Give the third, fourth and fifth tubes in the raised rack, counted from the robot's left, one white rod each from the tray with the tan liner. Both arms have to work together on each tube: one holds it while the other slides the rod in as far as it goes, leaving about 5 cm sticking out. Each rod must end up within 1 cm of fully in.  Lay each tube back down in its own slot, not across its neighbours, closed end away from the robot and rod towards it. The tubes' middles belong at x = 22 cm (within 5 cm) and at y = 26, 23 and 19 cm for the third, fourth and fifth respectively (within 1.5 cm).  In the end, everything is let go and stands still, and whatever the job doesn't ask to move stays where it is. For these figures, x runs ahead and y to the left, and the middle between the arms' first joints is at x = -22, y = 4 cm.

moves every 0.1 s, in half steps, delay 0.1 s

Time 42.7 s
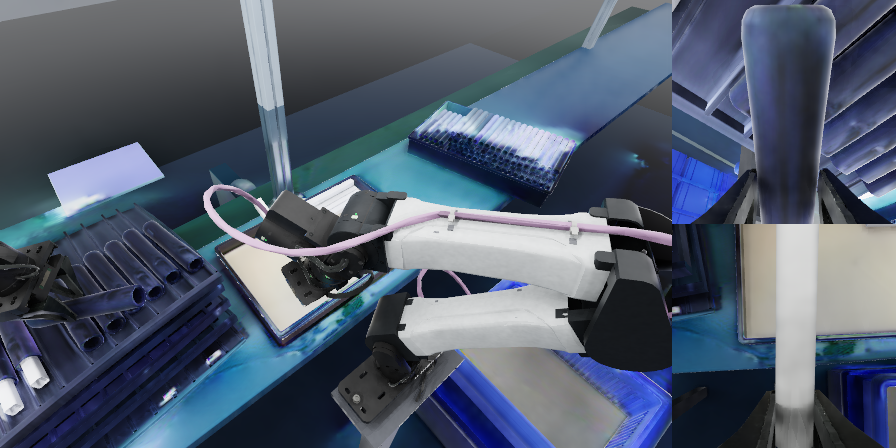C547 R491631338472585544576492565017 L405625319528596510489492599031

R477498469506430505490 L502478494
R475496468506430508490 L502484494
R472494468508428509490 L501494493
R469492468508428512490 L501502493
R467490468508426512490 L501504493
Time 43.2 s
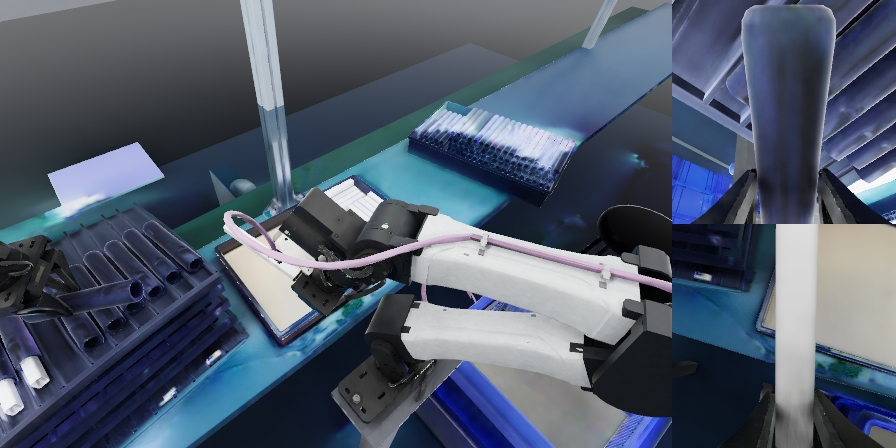C547 R491632334460585534550489586017 L406622319527595514489489599031

R464488466508426515490 L501502496
R461486463510424516490 L503502497
R458484463510424519490
R451480462510426519490
R445478463510430519490
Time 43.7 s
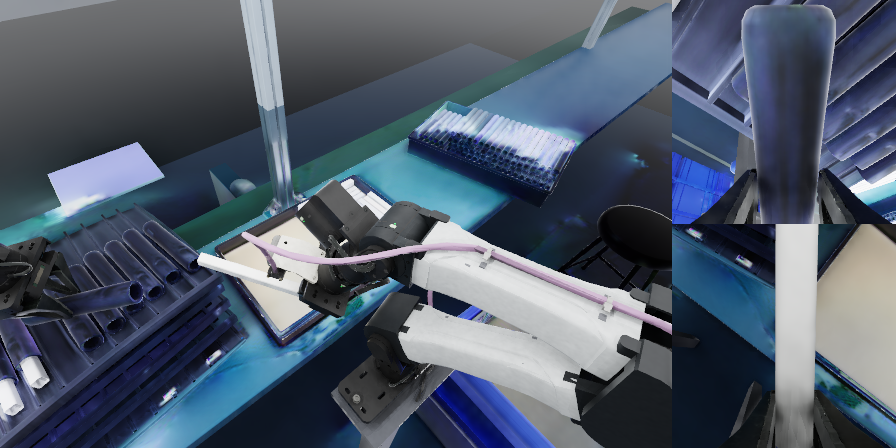C547 R489632331450584520518488598017 L406622318527595513488490599031

R450478469508444518490
R447472478509460521490
R449466485507472522490
R448464489507480522490
R450462494506486521490
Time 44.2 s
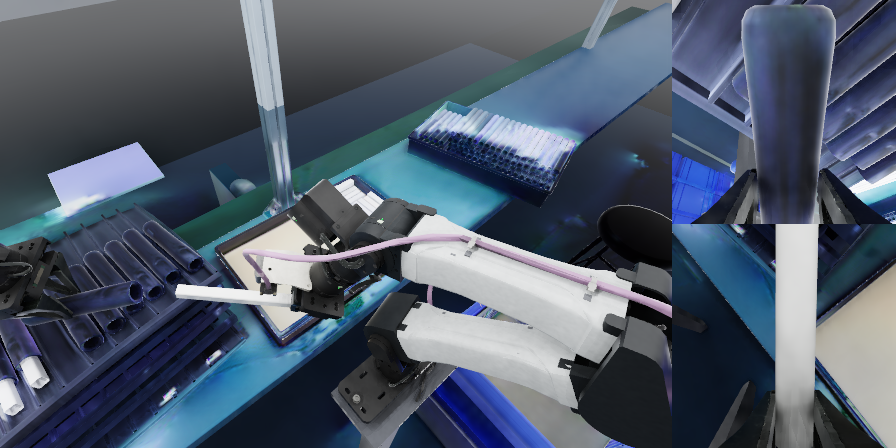C547 R485633327448585510498487599017 L406622318528595513488490599031

R450460496506488521490
R450458499506492521490
R455458500506494521490
R460460500506496521490
R466462502506496521490
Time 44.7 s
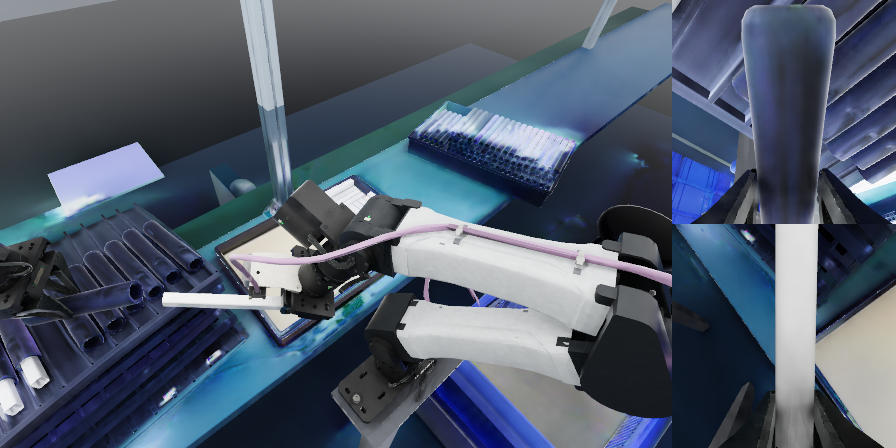C547 R481633326447585508494487599017 L406622318528595513488490599031

R469464502506496521490
R470464501504496520490
R472466499504496520490
R472466499504494520490
R474468499503496518490
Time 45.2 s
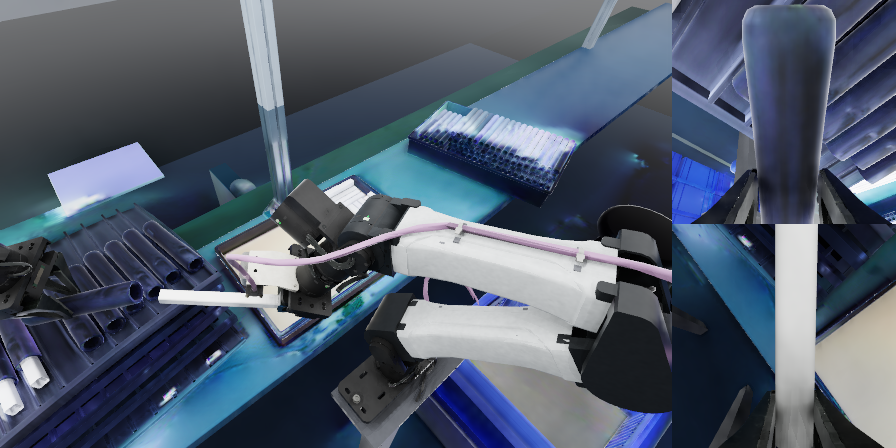C547 R480631326445583509494485599017 L406622318528595513488490599030

R481476497501496514490
R490488496499496507490
R497496495
hold
hold
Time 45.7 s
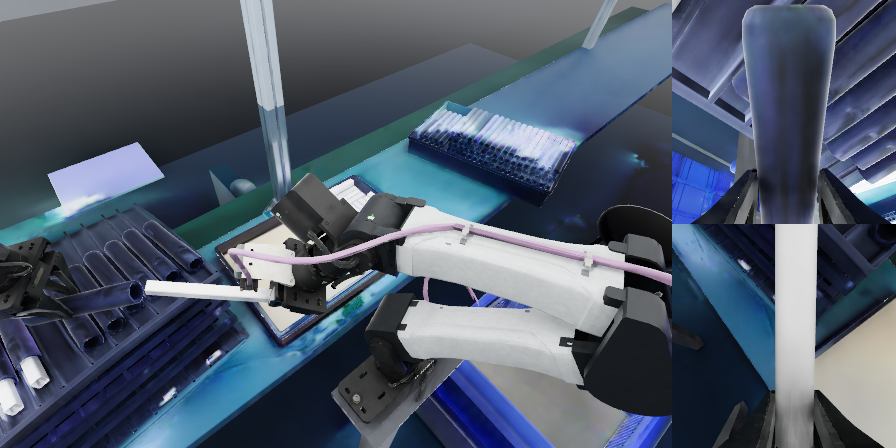C547 R477628326440579509494484599017 L406622318528595513488490599030

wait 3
L509502505500504500490
L518504510500506500490
L522504511500508500490
L525504511500510500490
L516498509502506501490
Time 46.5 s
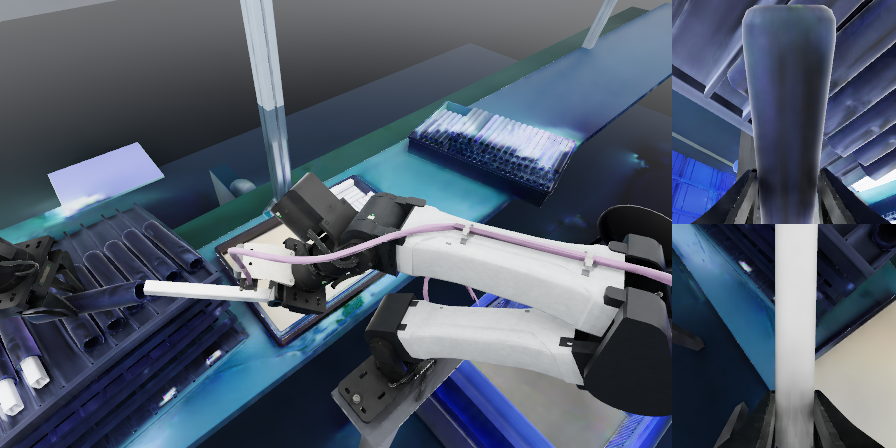C547 R477628326439579509494484599017 L409622320528595512492490599030

L507492504503504503490
L500480500507500504490
L496468499510498506490
L493456496515498507490
L490444496518496510490
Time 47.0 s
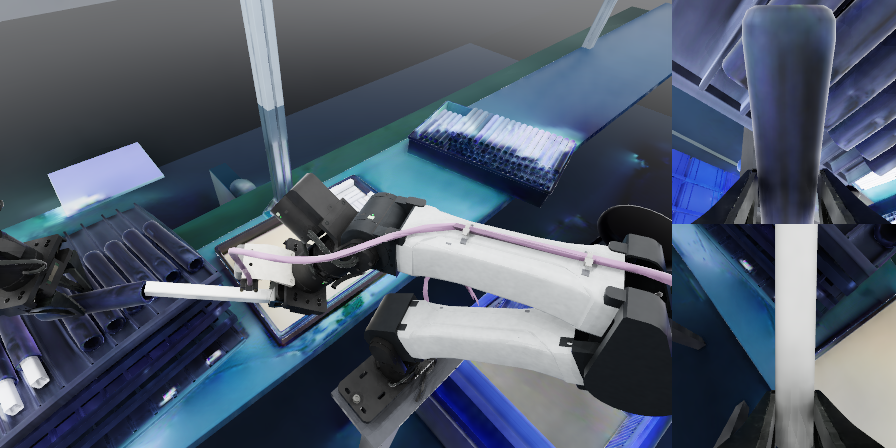C547 R478628326440579508493485599018 L410621320528595512493489599030

L491448495514496515490
L490458494510494516490
R504508501 L494462495504494522490
R507510501 L494462495503492527490
R507510501 L497458497504492532490
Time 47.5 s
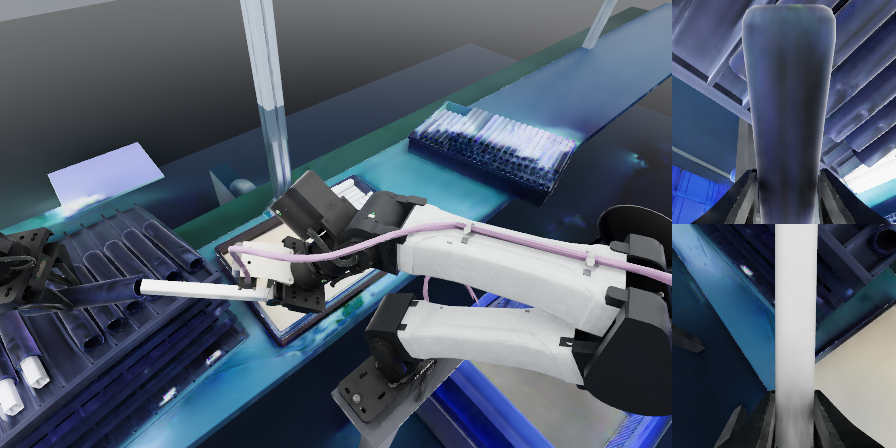C547 R477627326439578508493484598018 L409616318519597515491486599030

R504510501 L500456497505494534490
R504510501 L501456498507494532490
R504508501 L503460500505494531490
R503508500 L504464501506494529490
R503508500 L507468504508494528490
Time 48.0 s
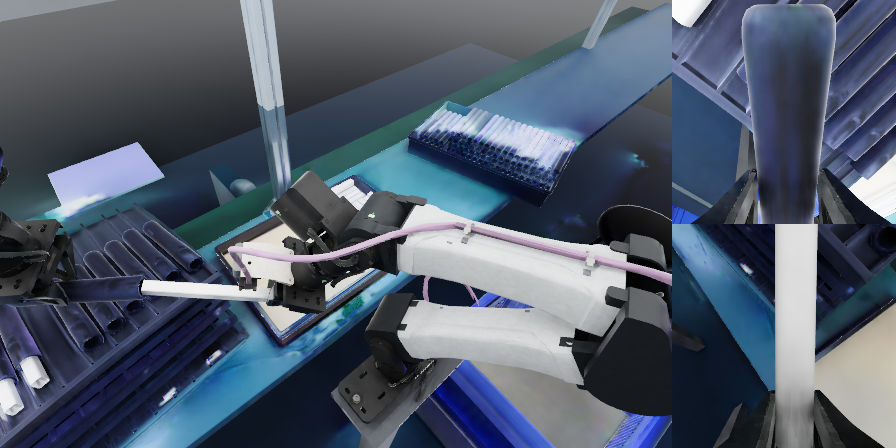C547 R477627326439579508493484598018 L410612318500599514492486599030

R503506500 L509474502507494525490
L510480504507496525490
L513482506509496521490
L513482506508498518490
R496496502 L505478507509498514490
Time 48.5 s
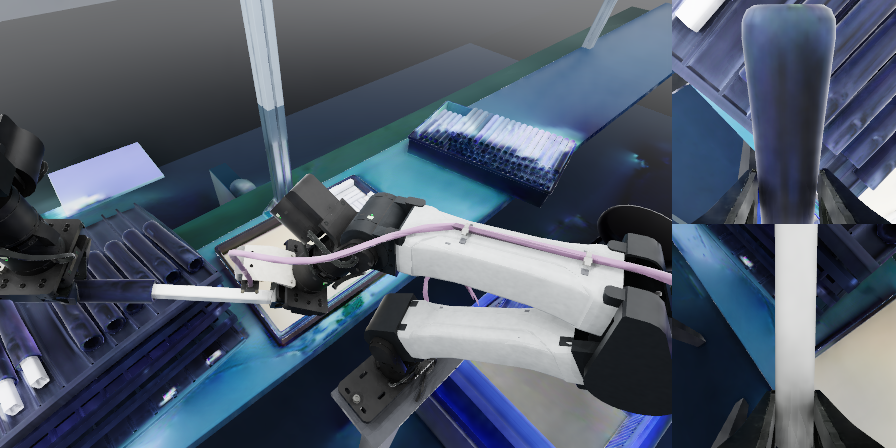C547 R478629326441580508493484598018 L413612318488598513493486599030

R494494500 L500478506509498511490
R494494500 L500482506509498508490
R494494500 L499482504509500508490
R494494500 L496480505510500506490
R494494500 L493480505510500506490
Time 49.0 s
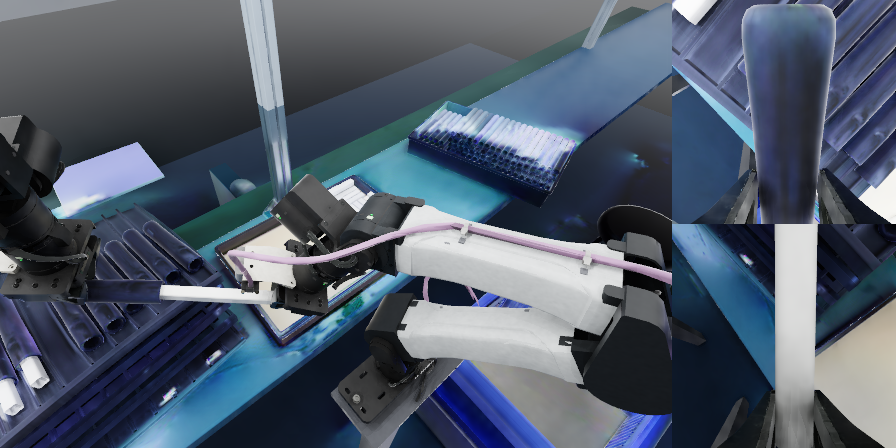C547 R478629326441581508493484599018 L415613319487598513493486599030

R494494500 L493480505510500506490
R494494500 L493480505508500507490
R494494500 L493480505508500507490
R496494502 L495482503508500507490
R497496500 L496484505506500505490
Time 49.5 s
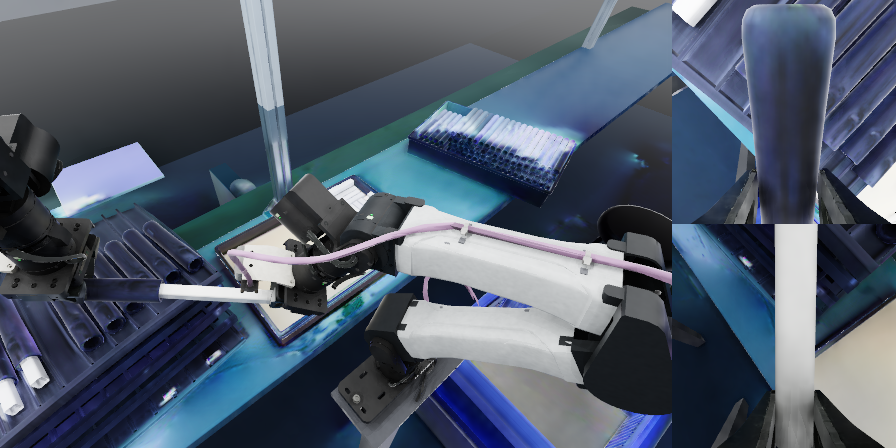C547 R478628326440580509493484598018 L414611319486598515493484598030

L497490503
L499496504
R504502498
R504502498
R504502498
R504502498
R504502498
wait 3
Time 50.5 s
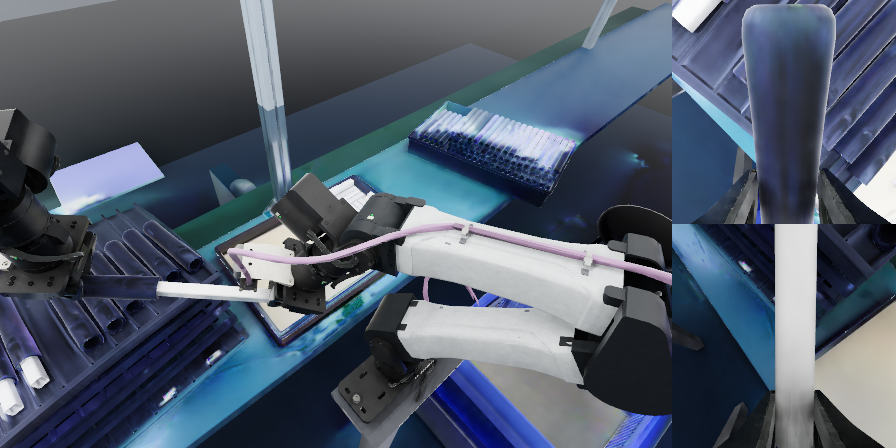C547 R477628326439579509494484599018 L414610319484597517494482598030

R486492504502502504490 L502502504500500497490
R472484508502506507490 L505504504500502494490
R452476506502506510490 L506506502
R437470506504506511490 L510508501498500496490
R419464504504504511490 L514508502
R410458503505504512490 L517508502500502494490
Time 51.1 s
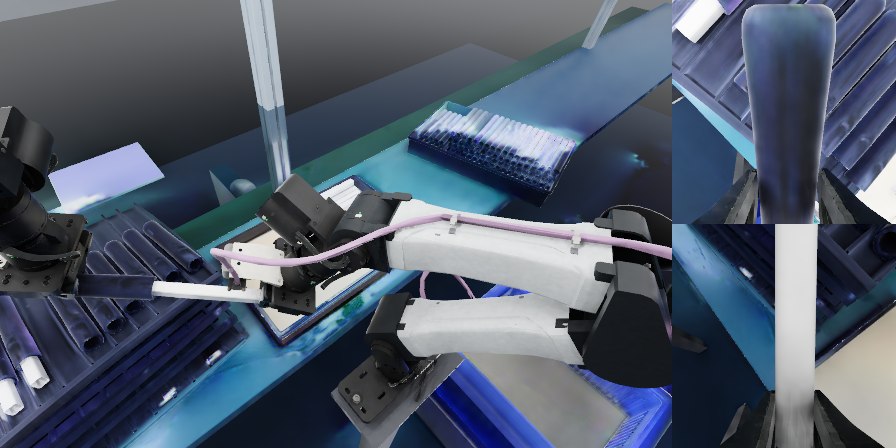C547 R472627325440580509495485599018 L412609319481597516493482598030

R402456503505504512490 L519506503498502496490
R404458501504504511490 L519506503500500497490
R428464504502504513490 L516506503
R436468500504502511490 L511504502
R443472498502502510490 L510502501500500497490
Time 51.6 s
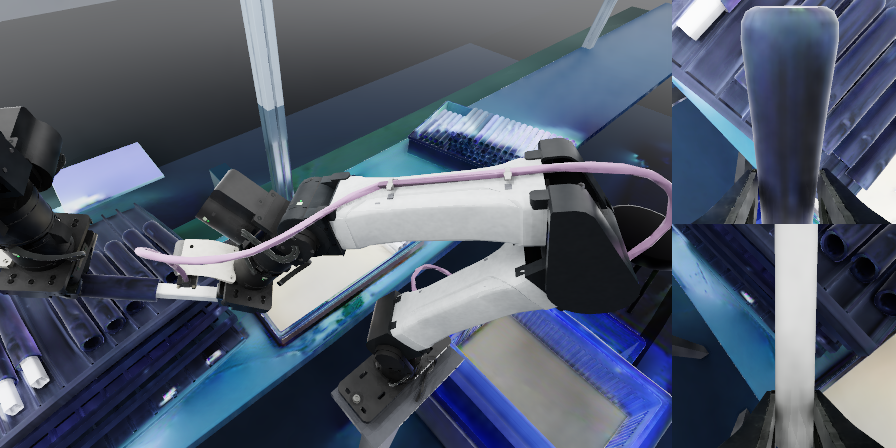C547 R459624324441581508494486599017 L414609319481597516494482598030

R440472499503502508490 L506502500500498500490
R452476501502502510490 L506502500
R459480501503502508490 L504500501
R460480500503500508490 L506500502500500500490
R457480500503500508490 L504500501
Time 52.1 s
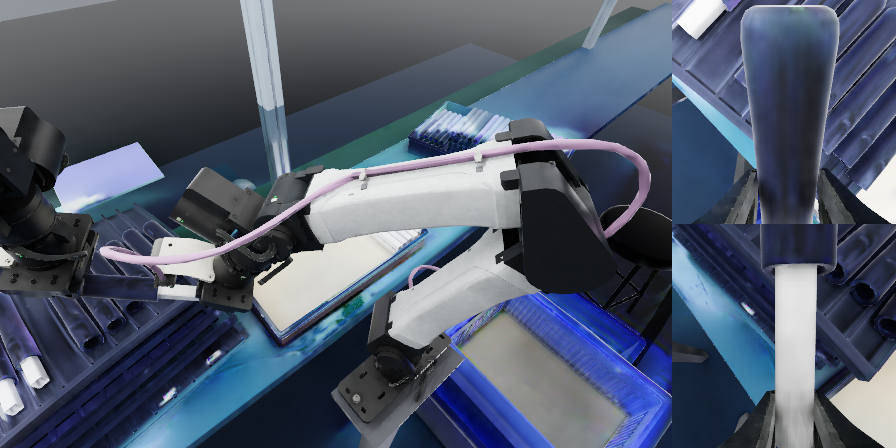C547 R453622323442581508494486599017 L414609319479596516493483598030

R459480499502500507490 L507500501500500500490
R460482500502500507490 L510500504
R460482500502500507490 L513500503501502498490
R457482497502500507490 L517500504
R457482497503500508490 L519500506
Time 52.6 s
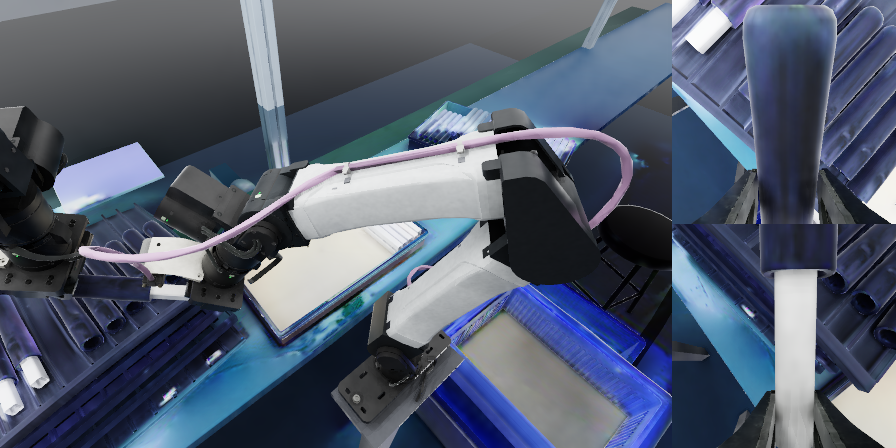C547 R451622323444582508494486599018 L411609318474596515492483598030

R460482497502500510490 L520500504502504494490
R463480497502498513490 L522500506502504494490
R464480498501498514490 L524500505502504491490
R469480497501498514490 L516500503502502494490
R474484496501498511490
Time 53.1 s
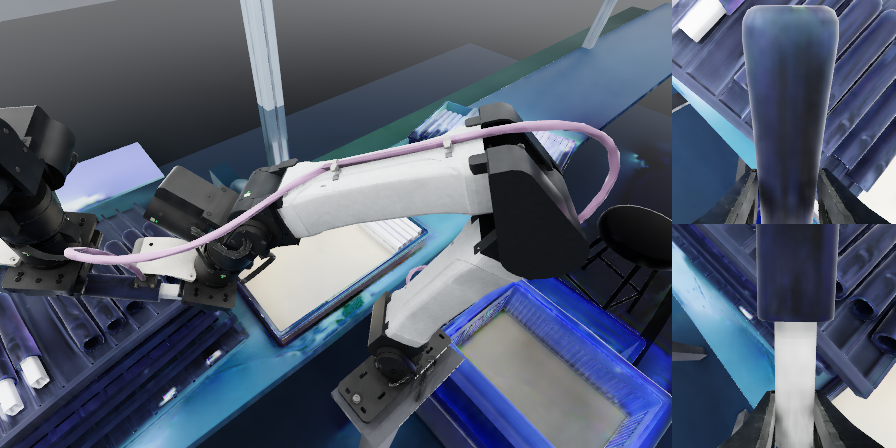C547 R449622323444582509494485599017 L415609319477596516494483598030

R477484496499498510490 L491498498
R479484497499498510490 L491498498
R483486498501498508490 L494498498
R487486497499498507490 L494498498
R489486498499498507490 L496498499
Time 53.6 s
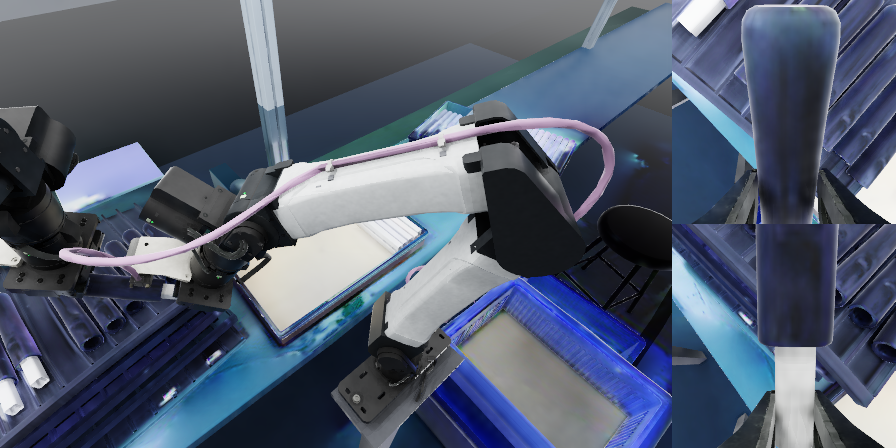C547 R447621323443582509494485599017 L415609319478596516494483598030

R489488498500498506490
R491490498500498506490
R491490498
R493490499
R493490499
R493490499
R493490499
R493490499
R493492499
R493492499
R493492499
R493492499
R493492499
R493492499
R494492500
R496492499
R496492499
R496494499
R496494499
R496494499
R496494499
R496494499
R496494499
R496494499
R496494499
R497496500
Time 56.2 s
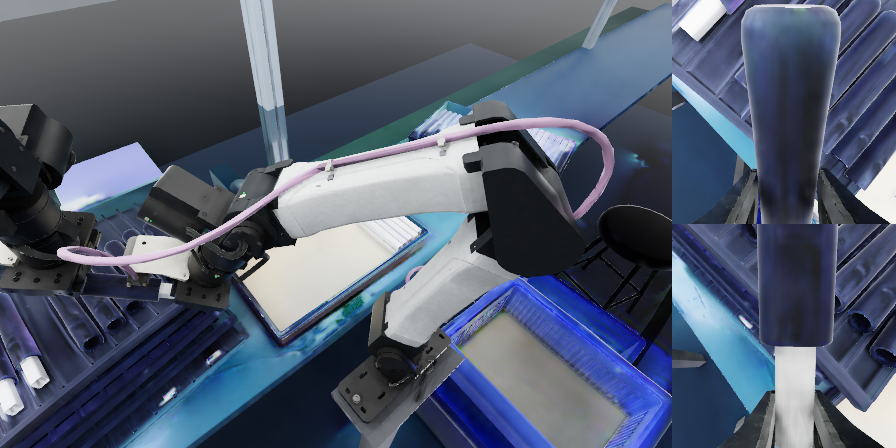C547 R446621323442581509494485599018 L415608319477596516494482598030

R496496499
R497496500
R497496500
R497496500
R500498500500500500520 L502502501
R502502501500500500520 L500500503
R516508503500502497517
R568568514501508472500 L494492498
R591614518501512450500 L491486495502498507490
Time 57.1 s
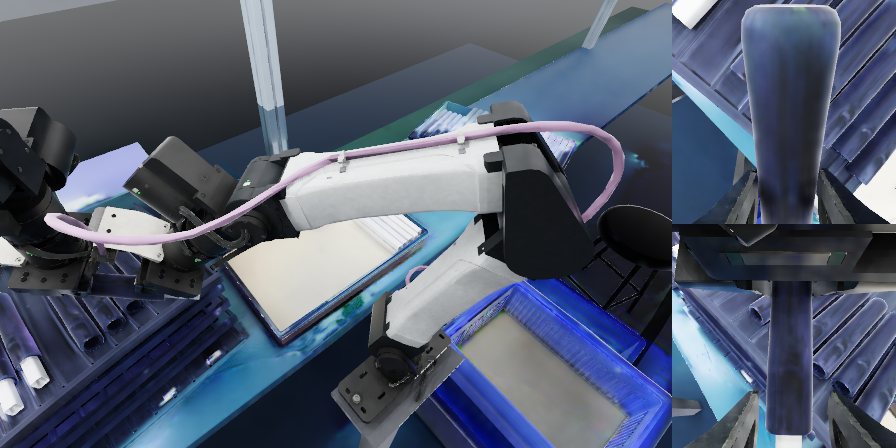C547 R436604321422563505492483598036 L416610320481597516494483598030

R594634520500514442500 L490486494501498508490
R591640521500516439500 L488486495501498508490
R591640521500516439500 L488486492501498508490
R589640522501516438500 L488486495501498508490
R591640523501516438500 L490486496502498507490
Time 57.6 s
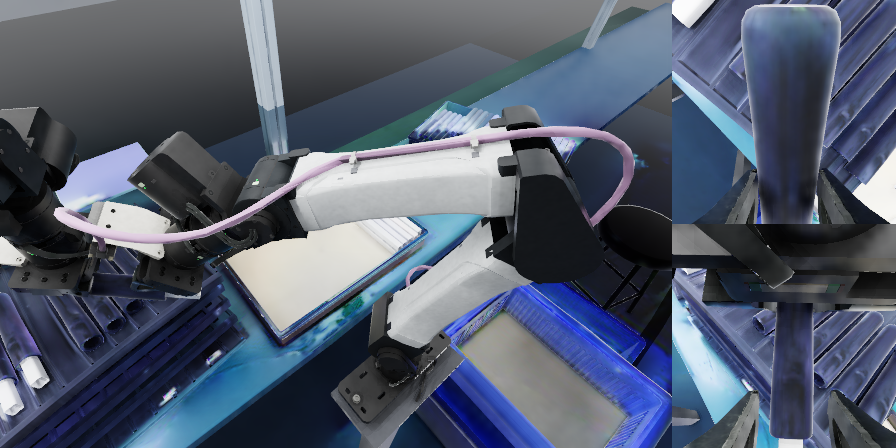C547 R437605320422562504491483598036 L416610320480597516494483598030

R588630521501516440500 L491486498502498507490
R609614521499514446500 L476486495499512502490
R625590518498512456500 L460486491495524496490
R623572530495518466500 L450500491489538488490
R608560538494526473500 L455518490483546480490
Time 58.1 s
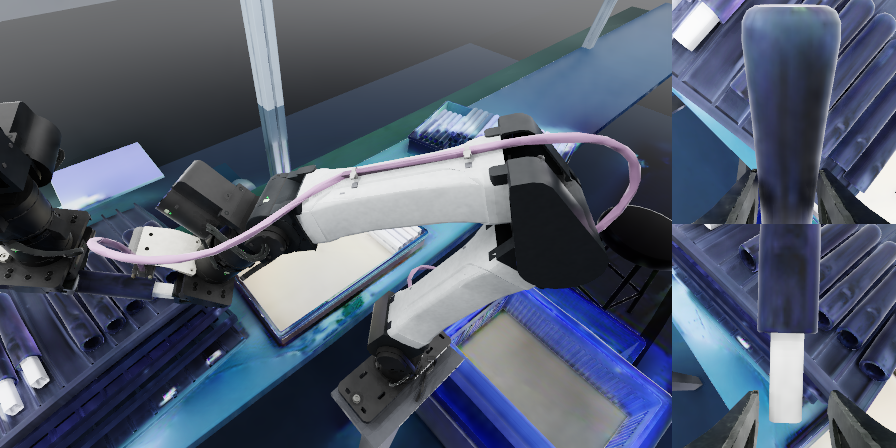C547 R449618325433573511498483599036 L409607319478596517499482598030

R586566548490536472500 L467536495477554475490
R573576553485544471500 L474550496474558472490
R565576559483552474500 L474550493475558471490
R561574564483556477500 L474544490475556471490
R560570562483558480500 L473540492477554472490
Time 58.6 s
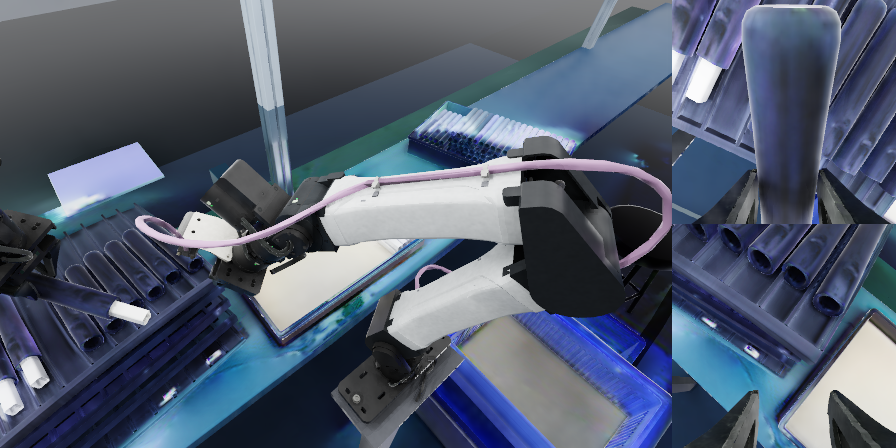C547 R458626338441577524523487597036 L398612319493599508525494597030

R557566563482558481500 L471540494477554472490
R555564561482558484500 L468544494480554477490
R555566561482560484500 L464544493482552481490
R555566559482560484500 L463544494486552485490
R555564559481560486500 L463544497489550488490
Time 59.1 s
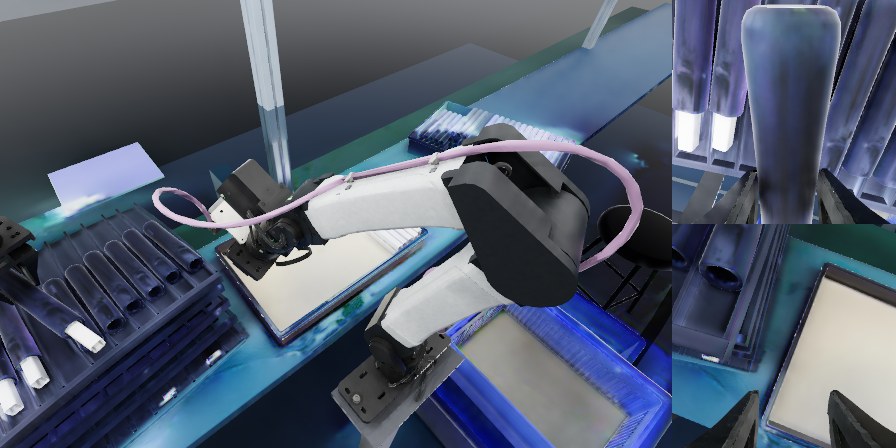C547 R463635354453580538555492583036 L388618321500600499551501586030

R555562559481560486500 L459550504491542489490
R555558559482560487500 L458556509491532489490
R549552559484560488500 L456564520492520491490
R546544563484560491500 L456568526494510492490
R543542564485560493500 L465568525495504490490
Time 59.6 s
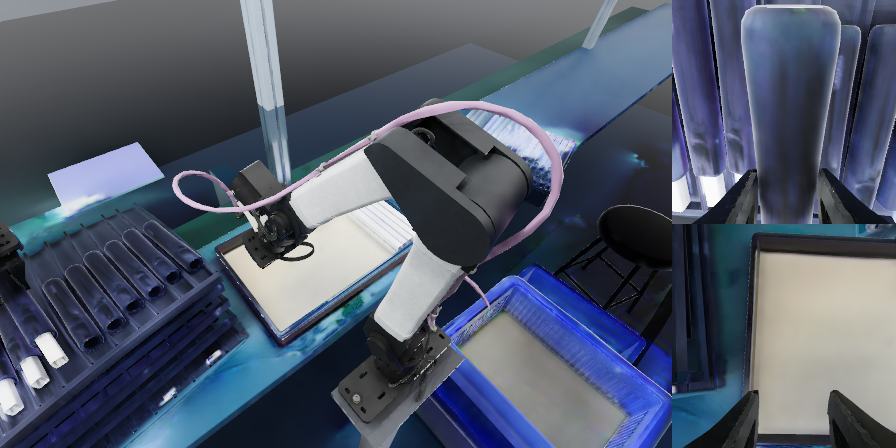C547 R469645368470584545580497560036 L377627325501600497565501576030

R546544563484560494500 L470566522494502489490
R548548558484560494500 L485564511492502488490
R549550556482562493500 L496564502491502486490
R548550555482562493500 L508564491489500482490
R549550553482562493500 L509564489489500482490
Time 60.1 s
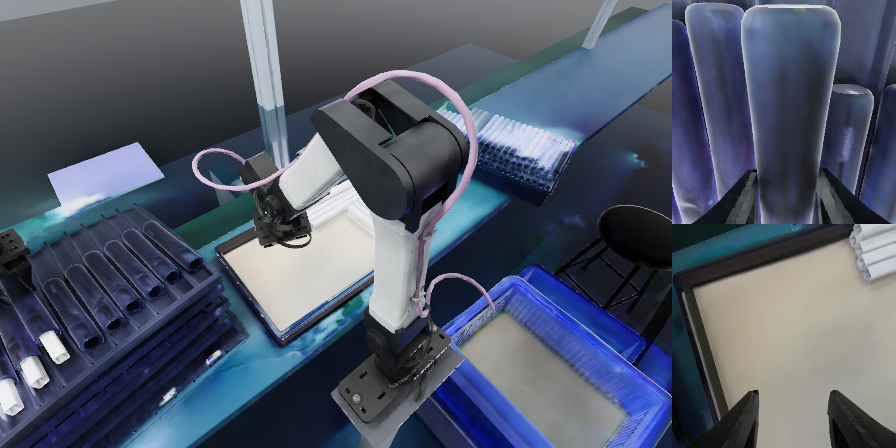C547 R473653384484586549596502528036 L373636329502600495566502575030

R553550552482562493500 L508566491489500482490
R554552547481562494500 L508566491489500482490
R556554546481562494500 L507552492493500483490
R557556541480562493500 L508538491493500486490
R558558537477562493500 L511530491495500488490
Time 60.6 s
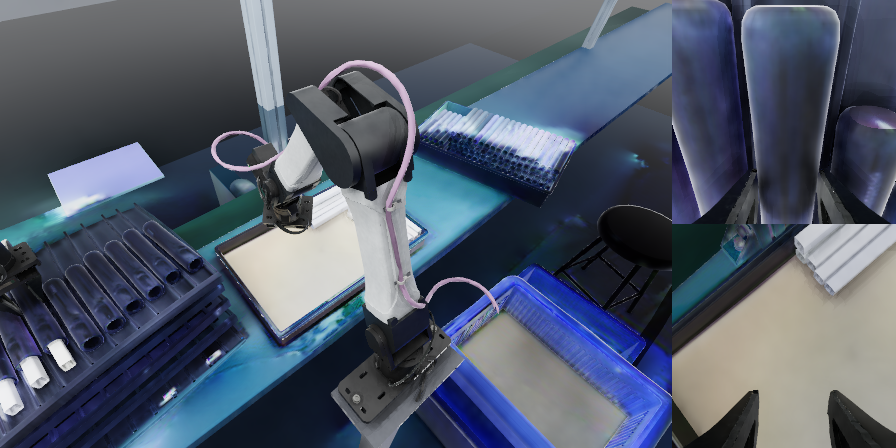C547 R476660401496586550599509493036 L372643329506599491566503575030

R559558533475562492500 L511530491495500488490
R561560527474562493500 L511528491495500488514
R564562524473562492500 L511526491495500488508
R564564521471562491500 L511526491495500488507
R564564518469562489500 L511520491496500489500
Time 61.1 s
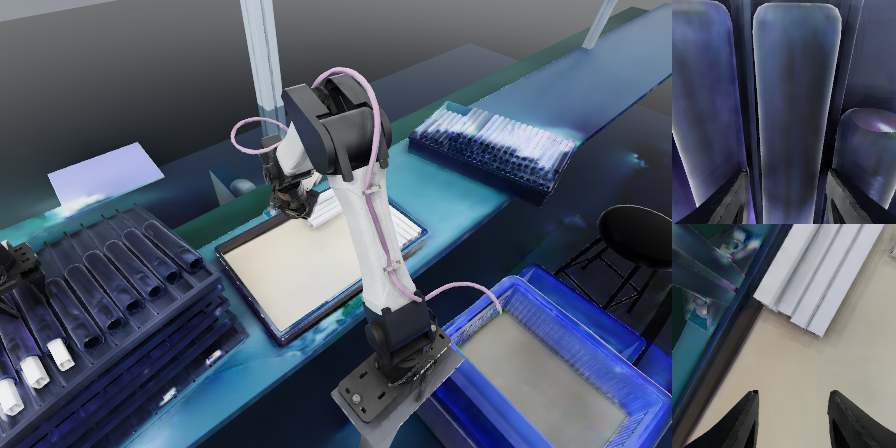C547 R480668417506588547589516458036 L372644329506599491566503575038

R563562513468562491500 L511490491501500493500
R564562505468560491500 L509464492504500495500
R563556491467552490500 L522448493505500497500
R559552477466544487500 L532430496507500498500
R550542458468530485500 L531434498508498499500
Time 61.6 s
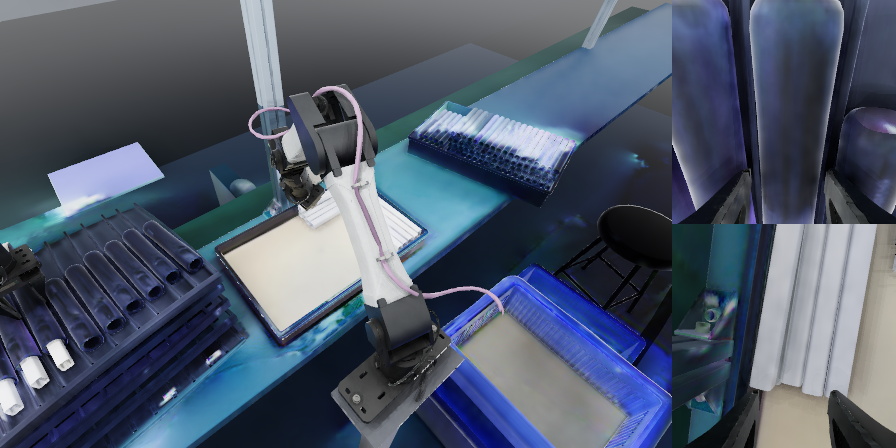C547 R485675431513590541571520432036 L373642329506599491566503575038

R543532445469520484500 L544446498510498501500
R538526438470512482500 L554468499508498499500
R537524442472508481500 L556482503510498501500
R534522445473506482500 L542482515513498503500
R533522447473506482500 L525482517513496503500
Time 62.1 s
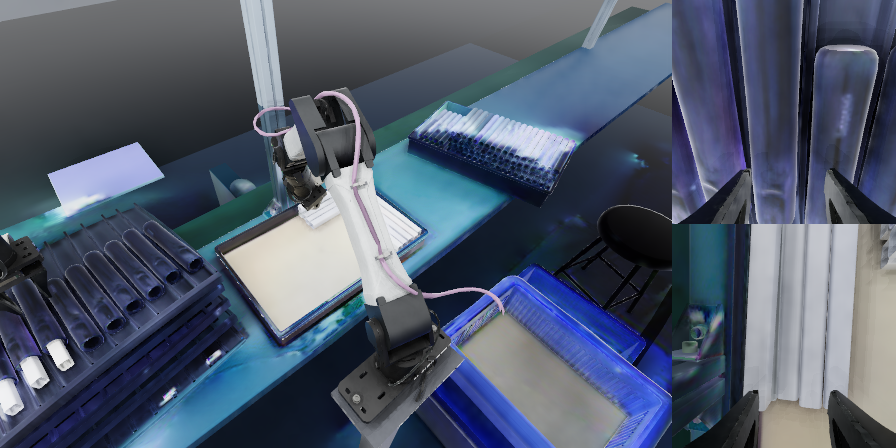C547 R486676431516592537566518427036 L380636327504600493567502574038

R532522448475504483500 L518482516513496503495
R529518451476502485500 L521486513511496502495
R524512457481502489500 L526486507510496501500
R516506466484500491500 L525482508511496502500
R512504474488500492500 L528480511511496502500
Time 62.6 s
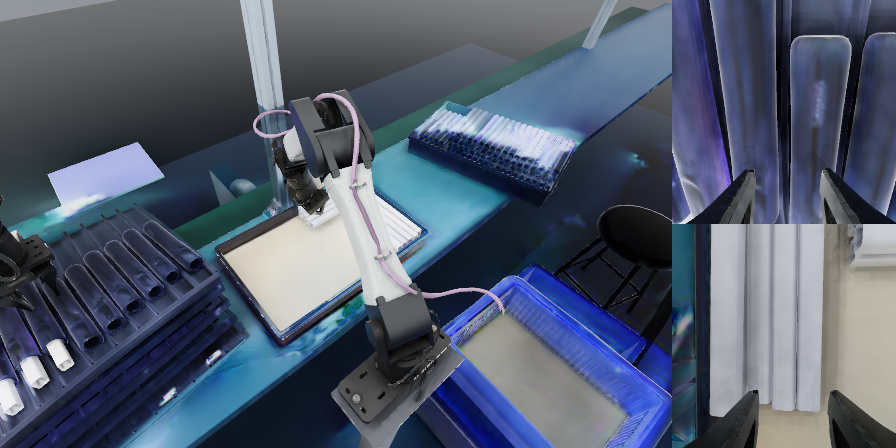C547 R489678427521593530565510425036 L383636328502600496567501574033

R509502481491500495500 L523480510511496502500
R505502488 L518484507510496501500
R501500496 L512486505508496499500
L510488504506496500500
L510486504506498500500
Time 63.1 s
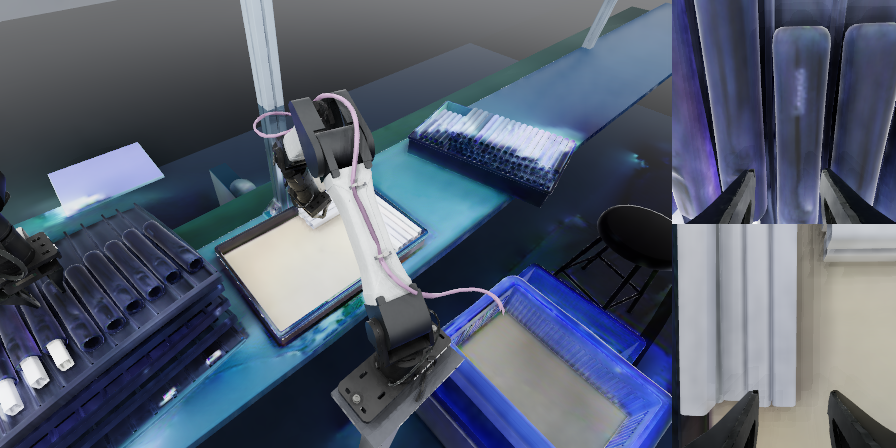C547 R491679424524594526565505424036 L384635329501600499566500575033

L511486502
L510488504
L507490504
L504498501
hold
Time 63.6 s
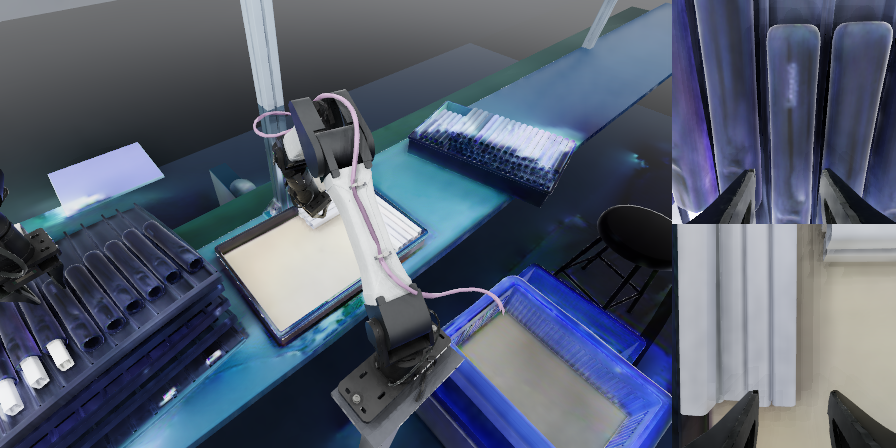C547 R491679424524594526565505424036 L385633330500600501566499575033

hold
hold
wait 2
R496514502508500509500
R494528500515500516500
R494536495517500520500
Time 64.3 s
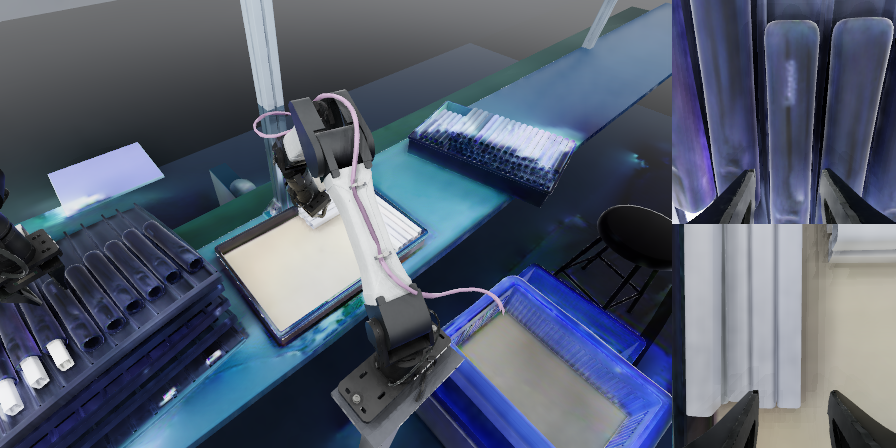C547 R490681424522593529565508424036 L386634330501600501566499575033

R490526499517500523500
R484506518519500521500
R485498524517500517500
R490500518512500513500
R496506505506500508500
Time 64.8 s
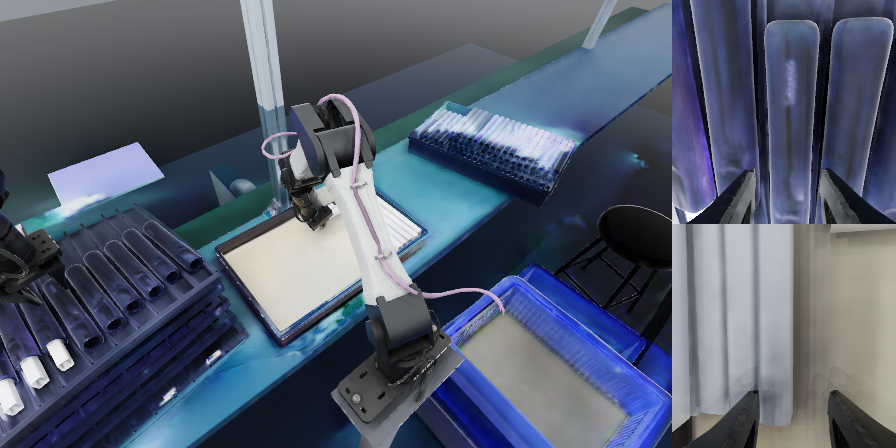C547 R490687424516592535564518425036 L386634330501600501566499575033

R500512497503500505500
R501516493
R502520491
R505522488
R507520482
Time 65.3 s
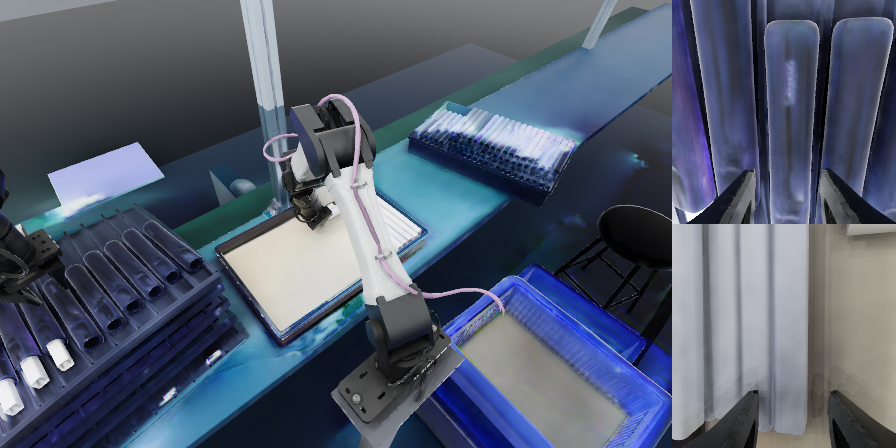C547 R489688425514591538563521426036 L386634330501600501566499575033

R511520478
R514518475494498500500
R516518469492498501500
R519516466492498501500
R520514465490498499500
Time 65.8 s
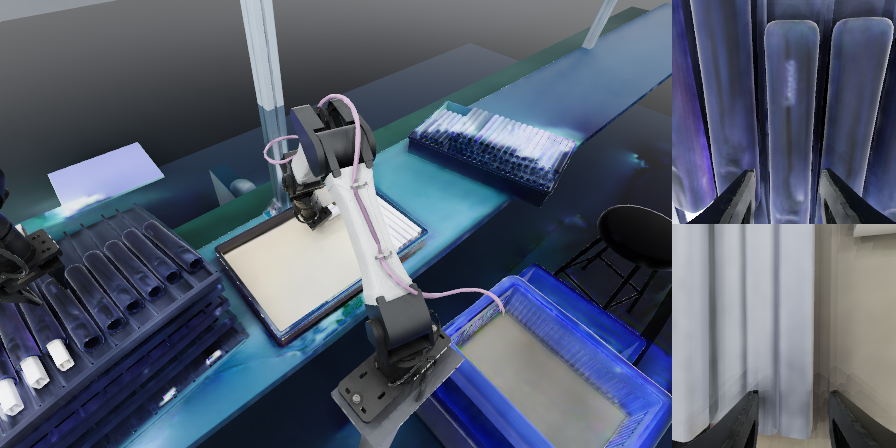C547 R489688426513590541563524426036 L386634330501600501566499575033

R522512463489498498500
R522508463487498499500
R522506463486498498500
R523502462486498498500
R520498465486498498500
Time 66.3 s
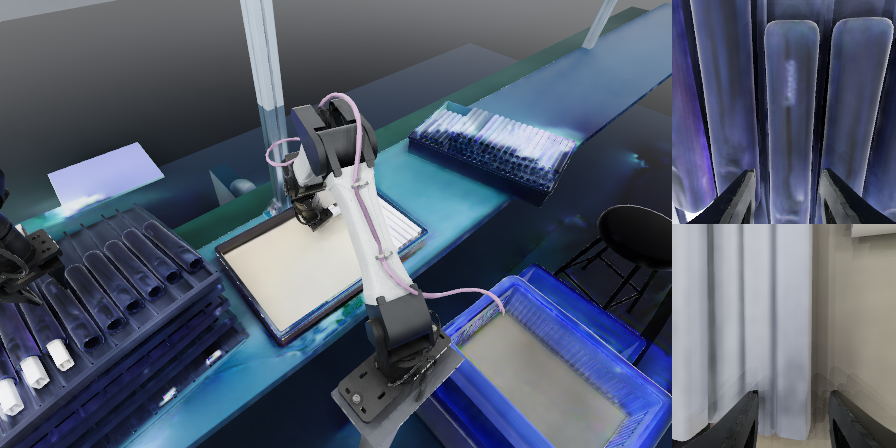C547 R490688425512590542562526426037 L386634330501600501566499575033

R520494465487498497500
R515486468487498497500
R512480471489498498500
R508462478488496495500
R505444485488492495500
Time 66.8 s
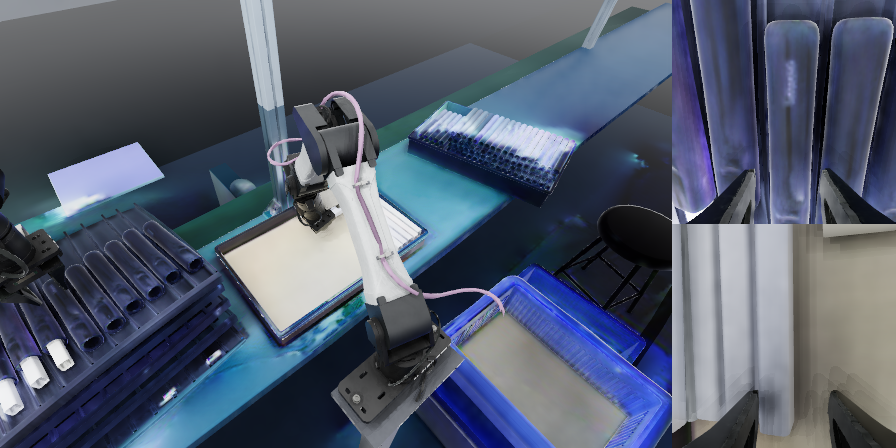C547 R492688422514592538563521425037 L386634330501600501566499575033

R502442494486488488500
R496442507485482484500
R497448513488482484500
R503460503486484483500
R510482485486488485500
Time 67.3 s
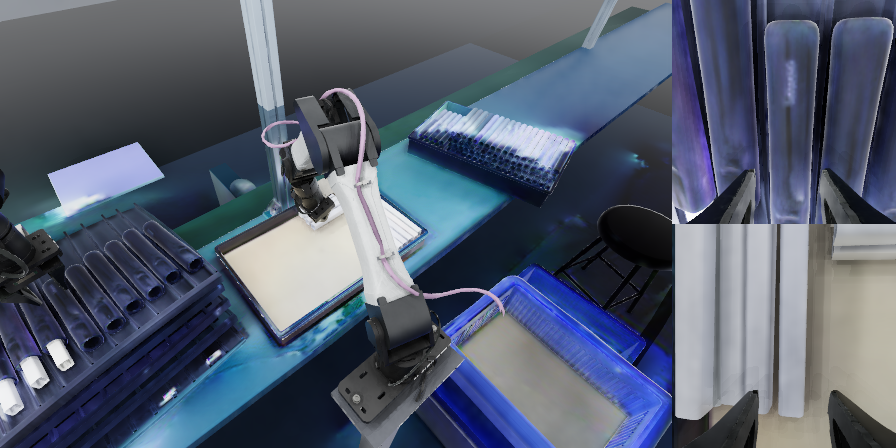C547 R491680425518593533567513427037 L386634330501600501566498575033

R510492479489490488500
R509498481491492492500
R505498485494492495500
R502498489495494496500
R501496490495494496500
